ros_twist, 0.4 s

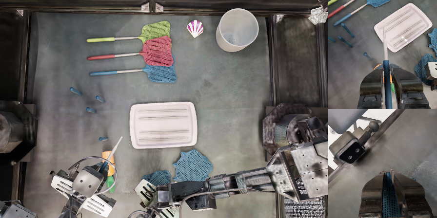R -231 14 25, -37 35 -86, 70 72 0, 8. L -90 125 175, 55 -33 -77, -51 -86 1, 10. Camera 0 -9 854, 10 -4 -99, 1 -100 4

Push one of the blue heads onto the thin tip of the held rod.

right_twist: {linear: {x: 0.077, y: 0.005, z: 0.093}, angular: {x: 0.15, y: 0.17, z: 0.19}}
right_gripper: {position: 0.000}
left_twist: {linear: {x: 0.000, y: 0.000, z: 0.000}, angular: {x: 0.00, y: 0.00, z: 0.00}}
left_gripper: {position: 0.000}
